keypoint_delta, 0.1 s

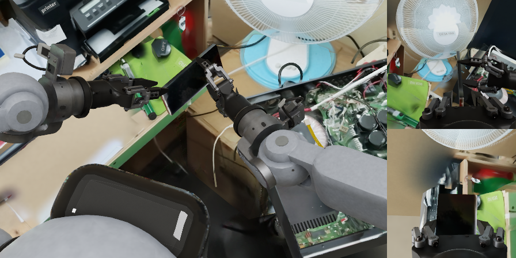R 20 857 576, -47 32 82, 28 94 -21, 77. L -69 811 510, 72 54 44, 67 -35 -66, 36. Camera 1042, 0 89 46, 100 0 0

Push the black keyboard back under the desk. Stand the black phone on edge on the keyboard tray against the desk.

R500500500504511497497489502 L512509507496502505502498499
